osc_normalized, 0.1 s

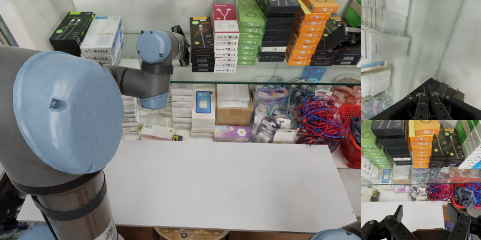R 377 -361 177, 49 0 -87, 0 -100 0, 88. L 637 9 30, 82 -24 -53, 58 24 78, 0. Camera -111 -7 518, 65 4 -76, 3 -100 -2

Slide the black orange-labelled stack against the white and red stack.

[0.000, 0.000, 0.000, 0.000, 0.000, 0.000, -1.00, 0.000, 0.000, 0.000, 0.000, 0.000, 0.000, 1.00]
